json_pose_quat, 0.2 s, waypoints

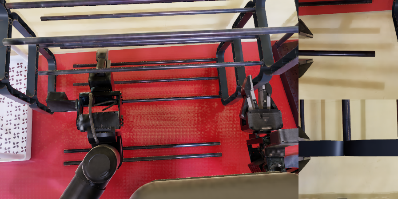R 342 -218 259, 100 0 1, 0 -100 -4, 23. L 449 159 194, 90 0 -43, 43 0 90, 35. Camera 164 50 902, 22 -1 -97, -5 -100 0
{"right": {"position": [0.342, -0.218, 0.259], "rotation": [0.014, -0.705, 0.015, -0.709], "gripper": 0.023}, "left": {"position": [0.449, 0.159, 0.194], "rotation": [0.376, 0.598, 0.598, 0.379], "gripper": 0.035}}

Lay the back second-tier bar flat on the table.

{"right": {"gripper": 0.000}, "left": {"position": [0.468, 0.159, 0.192], "rotation": [0.377, 0.598, 0.595, 0.382], "gripper": 0.036}}
